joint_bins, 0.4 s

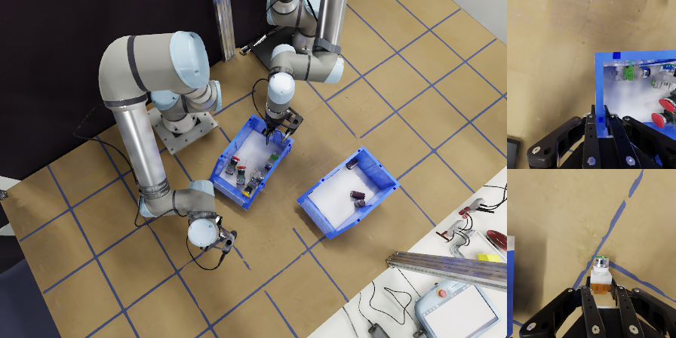R joints 60 -70 115 -135 -92 -59, 514 -522 24, -3 -1 -100, 51 -86 -1, 37. L joints -132 -106 -105 -59 90 -60, 325 -95 122, 0 0 -100, 33 -95 0, 17. Camera 617 -404 1048, -21 16 -96, 58 81 0

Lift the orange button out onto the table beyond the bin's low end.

128 128 128 128 128 128 166 128 128 128 128 128 127 140
